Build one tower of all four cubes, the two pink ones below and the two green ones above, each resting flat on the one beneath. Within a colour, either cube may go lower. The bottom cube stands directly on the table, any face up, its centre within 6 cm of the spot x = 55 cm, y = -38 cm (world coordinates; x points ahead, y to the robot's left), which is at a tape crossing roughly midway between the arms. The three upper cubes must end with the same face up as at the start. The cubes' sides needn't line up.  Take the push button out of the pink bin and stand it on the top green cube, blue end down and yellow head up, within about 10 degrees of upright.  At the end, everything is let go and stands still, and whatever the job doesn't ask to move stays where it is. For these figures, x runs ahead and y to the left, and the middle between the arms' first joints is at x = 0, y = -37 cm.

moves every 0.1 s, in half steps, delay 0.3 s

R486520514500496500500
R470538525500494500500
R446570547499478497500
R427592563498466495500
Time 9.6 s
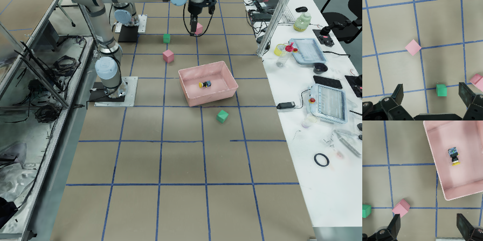C560 R517661489492600505500505400087 L519653595506600497491497400088

R406618580496450494500
R393636592497438492500
R383650601497432492500
R377658605498428490500
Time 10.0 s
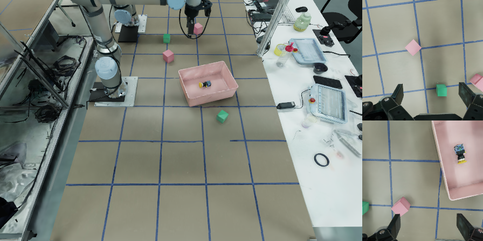C560 R511670495493600504509504401087 L519653595506600497491497400088

R375664604499426491500
R375666604499426491500
R385662595499430491500
R395656587499436491500
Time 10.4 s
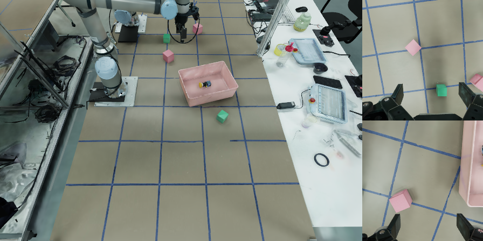C560 R497689508496600501537502407087 L519653595506600497491497400088

R419636564500452494500
R440618547500468496500
R463588528501482498500
R479564515500490500500
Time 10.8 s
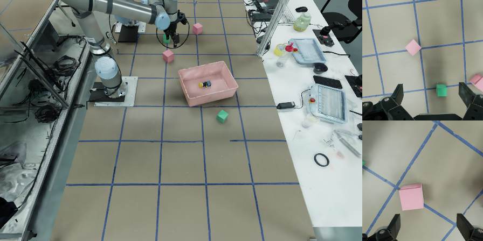C560 R484708519499600500562500421087 L519653595506600497491497400088

R488540508
R494524504
R497512503
R497506501
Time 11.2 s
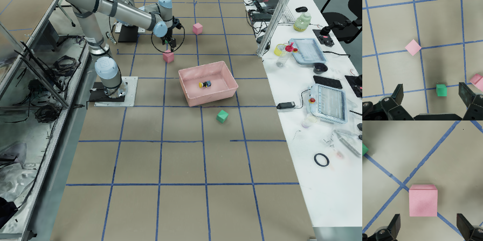C560 R479718522500600500567500426087 L519653595506600497491497400088

hold
hold
hold
hold
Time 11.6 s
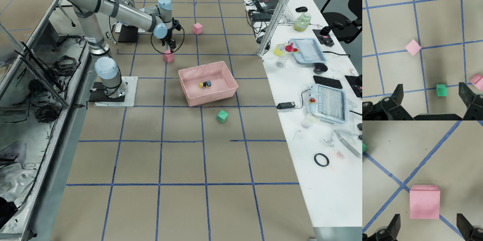C560 R479720522500600500568500427087 L519653595506600497491497400088

R501528507500504500500 L508526506500494500500
R505556513500508500500 L515554511500490500500
R505584513500510500500 L528598520501472503500
R506604511500508500500 L538636529502456505500
R503594508500506500491 L548672537502440505500
R502578505500502500491 L552698541503426508500
R501552503500502500460 L555714544501418507500
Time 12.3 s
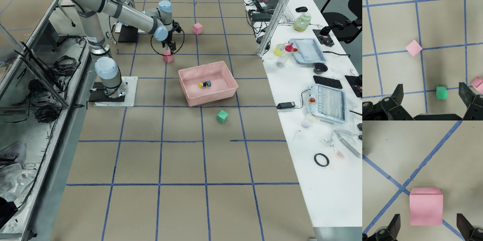C560 R479727524500600500566500425087 L522661597506600497498497400088

R500532500500500500460 L557724545501414509500
R500518500500500500460 L552718543501418509500
R500508500500500500460 L547708539501422509500
R500504500500500500460 L535678530500442506500
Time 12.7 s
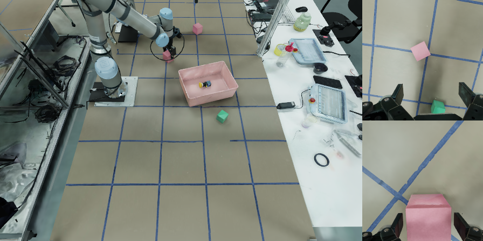C560 R480736524500600500565500424078 L528684601503600500529499404088

R500502500500500500460 L525650523500458504500
R500500500500500500460 L514610514499476502500
R500500500500500500460 L507578509499486502500
R500476500 L502548505500494500500
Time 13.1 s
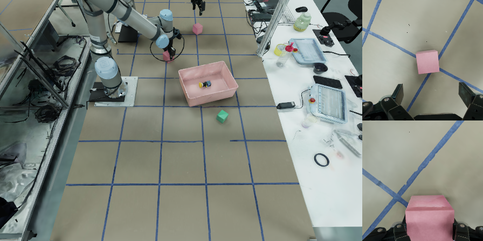C560 R480737524500600500565500424058 L534708606500600500555500417088

R500454500 L501528503
R500436500 L500516500
R502426501 L500508500
R502436501 L500506500
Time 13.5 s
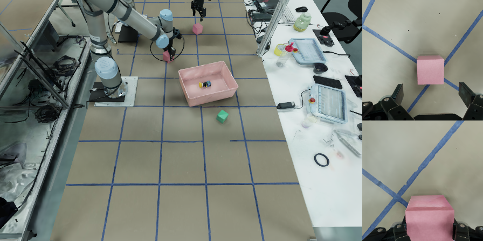C560 R479736524499600500565500424058 L535717607500600500560500420088

R502448501
R502464501
R502476501
R502486501
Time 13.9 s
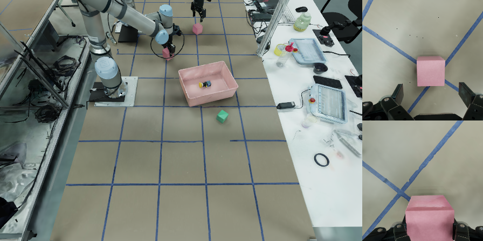C560 R479728524499600500565500424058 L535718607500600500560500420088

R502490501
R502494501
hold
hold
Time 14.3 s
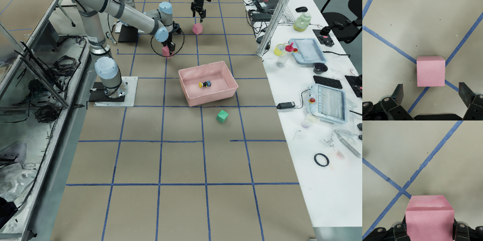C560 R479726524499600500565500424058 L535718607500600500560500420088

hold
hold
hold
R518488503 L505520498
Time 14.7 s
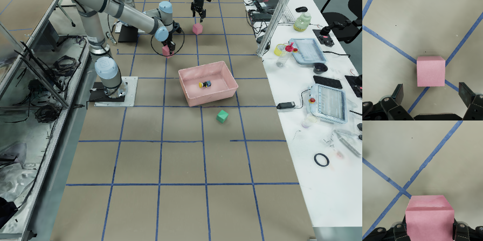C560 R480725524500600500565500424058 L535718607500600500560500420088

R536476508 L508540497500498500500
R579476518 L510572498
R617480527 L509596495
R658492537 L506602496
R687502545 L503598497
R705514548 L501580498500500500491
R715524550 L499560497500500500491
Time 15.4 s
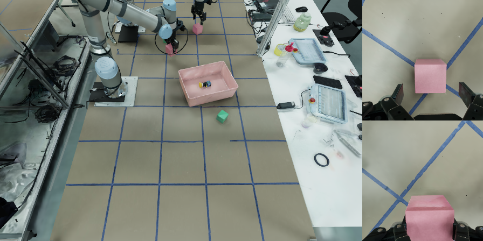C560 R490722527500600500565500424058 L536726607500600500561500420088

R705540548 L498540499500500500460
R693552545 L498526499500500500460
R649568533 L498516499500500500460
R607578523 L498510499500500500460
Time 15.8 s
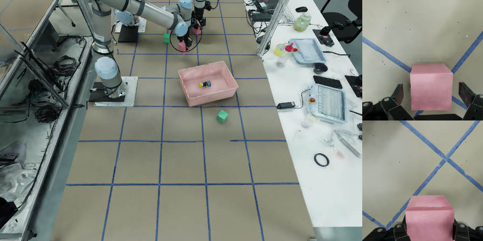C560 R515723533500600500565500424058 L536735606500600500561500421080

R564570513 L498506499500500500460
R536560506 L498504499499500502460
R518540503 L498502499499500502460
R509526499 L498502499499500502460
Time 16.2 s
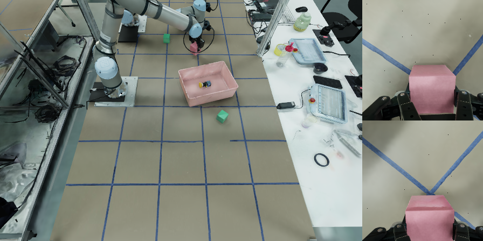C560 R532731537500600500565500424058 L536737606500600500561500421058

R504514500 L498478499
R503508499 L498456499
R503506499 L498440499
R501504498 L503426499
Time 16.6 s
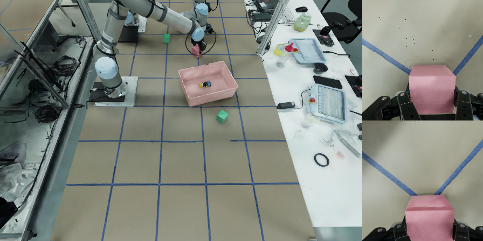C560 R534735538500600500565500424058 L536737606500600500561500421058

R501504498 L503436499
L503448499
L503464499
L503476499
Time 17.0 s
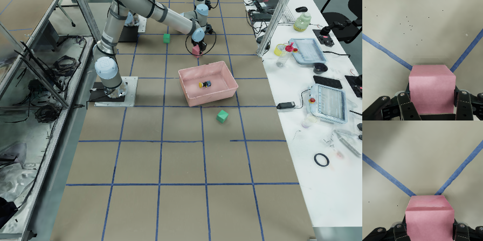C560 R534736538500600500565500424058 L536730606499600500561500421058

L503484499
L503490499
L503492499
L503496499
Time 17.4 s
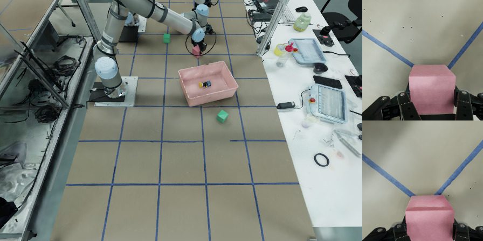C560 R534736538500600500565500424058 L536727606499600500561500421058

hold
hold
hold
hold
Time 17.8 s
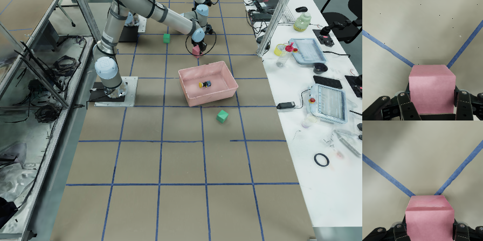C560 R534736538500600500565500424058 L536726606500600500561500421058

R500498500500500500529
R500498500500500500529
R500498500500500500529
R500498500500500500529
R501470498500500500527
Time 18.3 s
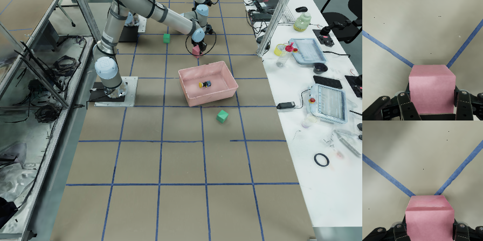C560 R534736538500600500565500424058 L536726606500600500561500421058

R501442498500500500510
R508404471 L498486484
R514376445 L496468468
R526374396 L494458424
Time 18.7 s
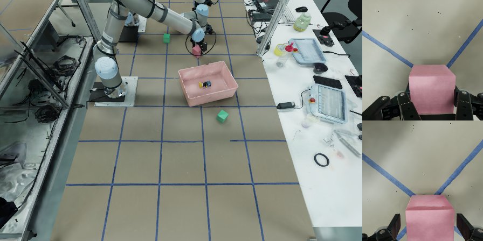C560 R534735537499600500565500424087 L536726606500600500561500421058

R534382354501496498500 L496448388501498498490
R541406318 L496448347501496498490
R544428293501494498500 L494450316
R546450279500492500500 L493454296501494498490
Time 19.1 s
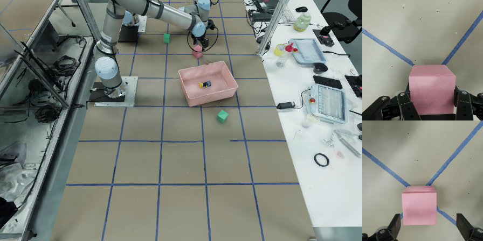C560 R536721529499600500565500424087 L536723601499600500561500421058

R547464271500492500500 L492460283500494500490
R547472266500492500500 L491466276500494500490
R547476266500492500500 L490472273500494500490
R547478264500492500500 L490486284
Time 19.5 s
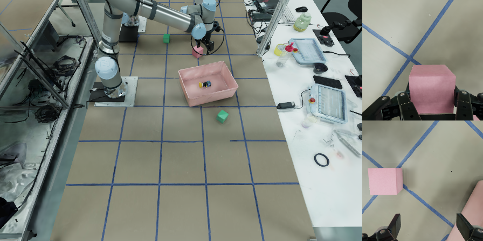C560 R541713504500600500567500426087 L535717578500600500562500422058

R547480264500492500500 L491500297
R547480264500494500500 L491524343
R550478263500494500500 L494544383
R550478263500494500500 L497546428
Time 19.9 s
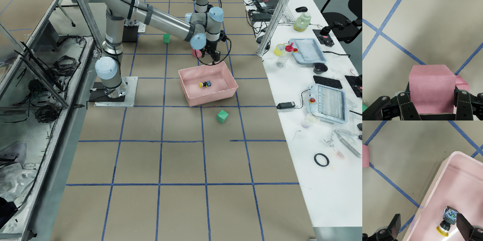C560 R547710476500600500570500428087 L534715552500600500564500423058

R550482263500492500500 L500544459
R550484263500492500500 L500530478
R550486263500492500500 L502518490
R550496263500492500500 L502510496
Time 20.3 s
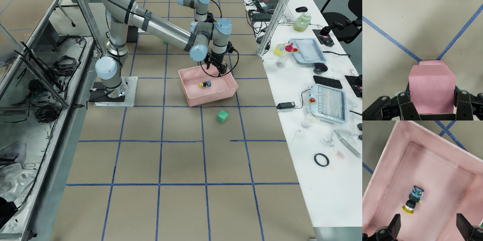C560 R553707448500600500572500430087 L533720539499600500564500423058

R550504263500492500500 L500504500
R546530283500494500500
R542554303
R531572353
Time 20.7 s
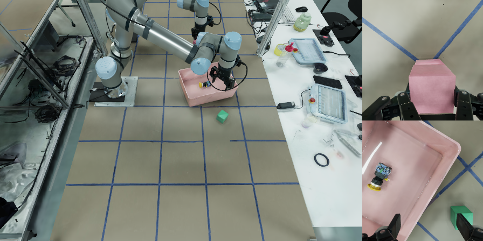C560 R560706420500600500574500433087 L534722537500600500564500423058

R521584396
R513574438
R507560466
R505540483
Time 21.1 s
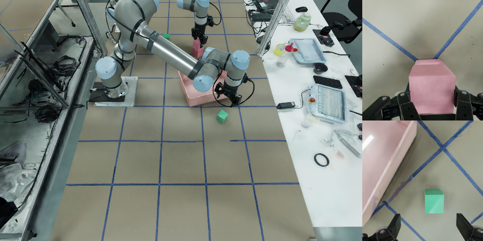C560 R564712398500600500575500434087 L534722537500600500564500423058

R501526492
R502516496
R501510498
R501508498
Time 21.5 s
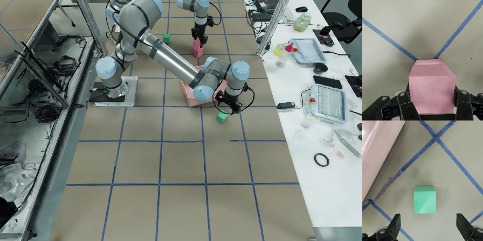C560 R565718394500600500575500434087 L534722537500600500564500423058

R500506500
hold
hold
hold
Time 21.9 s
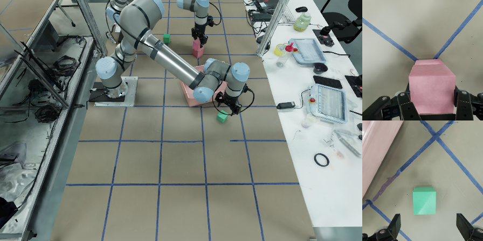C560 R565719394500600500575500434087 L534722537500600500564500423058

hold
hold
R500518504 L500502500500498500530
R499540508 L500502500500498500530
R501568509500502500500 L498500499500498500530
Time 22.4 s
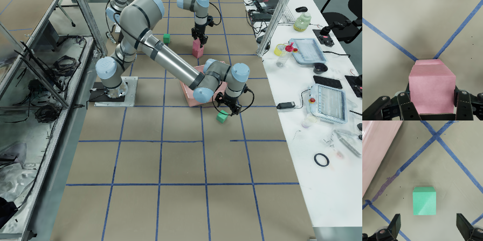C560 R565720394500600500575500434087 L534722537500600500564500423058

R500592511 L497500501502498501530
R501596509 L497472501502500501525
R500592506 L497444501500500500510
R500574504500502500481 L488398508500508500500
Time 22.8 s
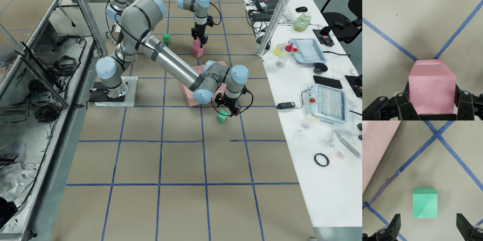C560 R565725394500600500575500434087 L534722537500600500565500424078

R499556502500500500481 L478358517499516497500
R499536502500500500460 L435354542498534499500
R499522502500500500460 L396360568498548499500
R501512503500500500460 L358404593500560500500
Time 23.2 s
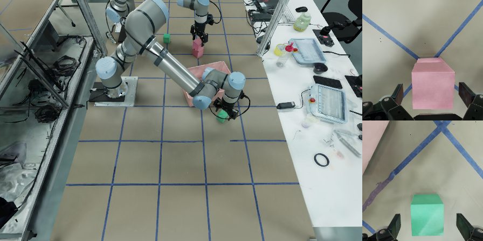C560 R565736395500600500574500433087 L532715538499600500564501423087

R501506503500500500460 L329448611500566500500
R501502503500500500460 L316492621500570500500
R501502503500500500460 L310524625501572498500
R499500502500500500460 L307546626499572497500
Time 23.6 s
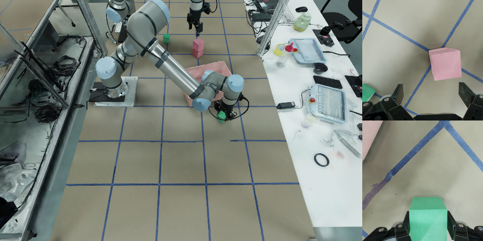C560 R565738395500600500574500433047 L520700546499600500547501412087

R500500500500500500460 L308560624499572497500
R500476500 L320570616498566499500
R500452500 L332578608500562500500
R500436500 L369580582500546500500
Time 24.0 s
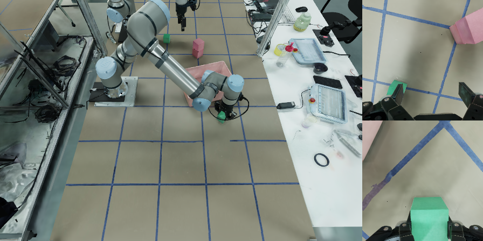C560 R565738395500600500574500433047 L497703561500600500519500402087

R503422499 L401580561500532500500
R503432499 L438566539500518500500
R503444499 L465552522500510500500
R503460499 L482532512
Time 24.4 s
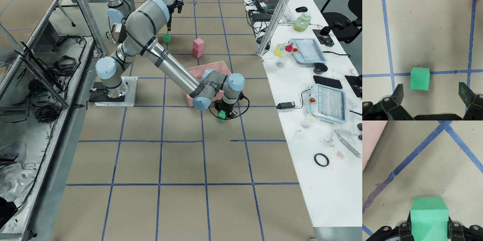C560 R565734396499600500574501433047 L478713573499600500495500400087

R503474497 L492518508
R502482496 L498510504
R502488496 L499504502
R502490496
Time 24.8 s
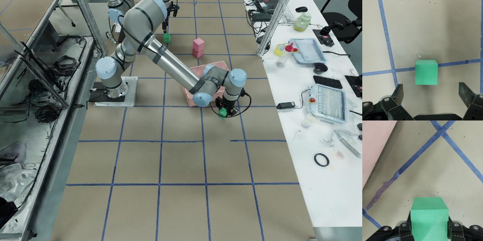C560 R565729396499600500574501433047 L473719575499600500491500400087

R502490496
R502492496
R501494498
R501496498
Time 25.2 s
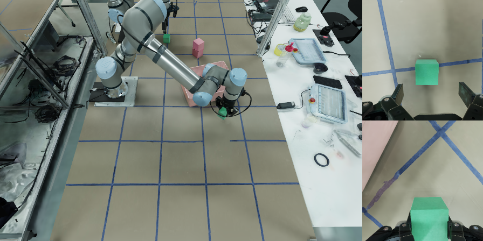C560 R565728396499600500574501433047 L473719576499600500491500400087

hold
hold
hold
hold
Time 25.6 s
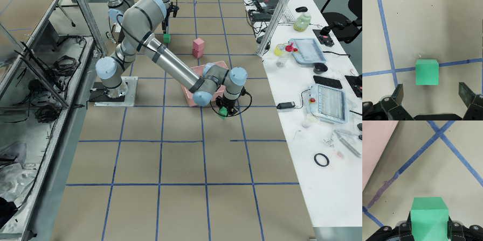C560 R565727395500600500574500433047 L473719576499600500491500400087

R498474504 L501520503
R500446506 L500542504
R493408532 L500572506500498500500
R488378556 L500596506
R479372604500504500490 L498600504
R469372643 L498596504
R461394679500506500490 L497576501500500500481
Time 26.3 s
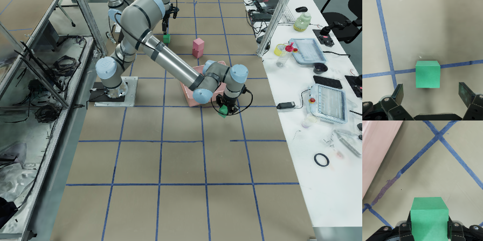C560 R564720397500600500574500433047 L474725576500600500491500400087

R453418703500506500490 L497558501500500500481
R449440719500506500490 L497538501500500500460
R446456726500506500490 L498524499500500500460
R444468730500506500490 L498514499500500500460
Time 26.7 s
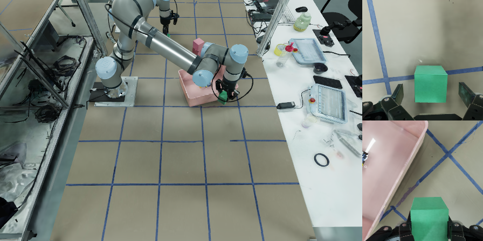C560 R561705414500600500573500432047 L474735576500600500492500400087

R443472732500508500490 L498510499500500500460
R444476735500508500490 L498506499500500500460
R444476735500508500490 L498504499500500500460
R444478735499506502490 L498502499500500500460
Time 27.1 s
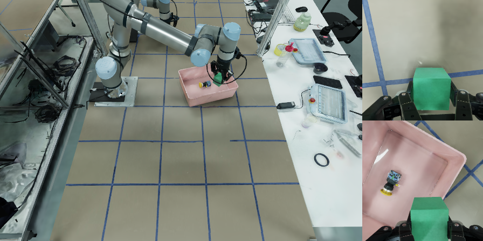C560 R555699441500600500571500430047 L474738576500600500492500400049

R443478734499506502490 L497502501499500502460
R443478734499506502490 L497480501
R443476734500506500490 L497456501
R444476735500506500490 L497440501
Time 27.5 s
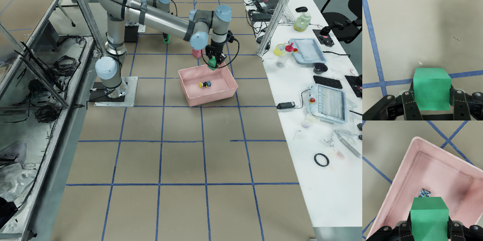C560 R549696470500600500569500428047 L474738576501600500492500400049

R444478735500506500490 L503428499
R446490735500506500490 L503438499
R444504735500506500490 L503450499
R450534715 L503466499
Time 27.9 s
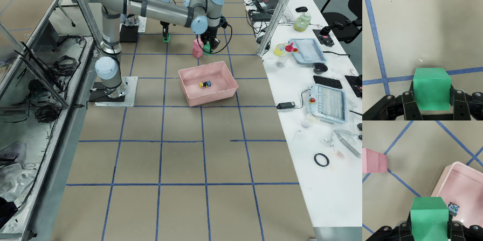C560 R543693498500600500568500426047 L473733577500600500492500400049

R454562695500504500490 L503478499
R467582644 L503486499
R477594599 L501492498
R485584559 L501496498
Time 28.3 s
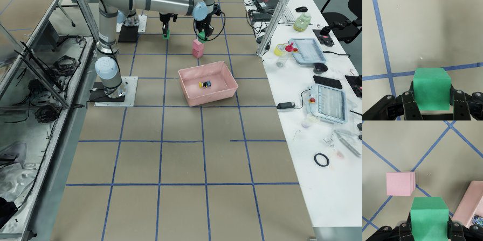C560 R537694525500600500566500425047 L473728577500600500492500400049

R490572530
R494550515
R497532507
R497520503
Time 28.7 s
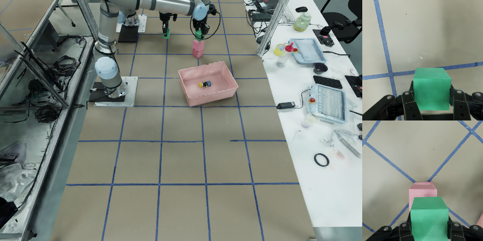C560 R534704536501600500565500424047 L473727577500600500492500400049

R497514501
R497510501
R497508501
R497508501
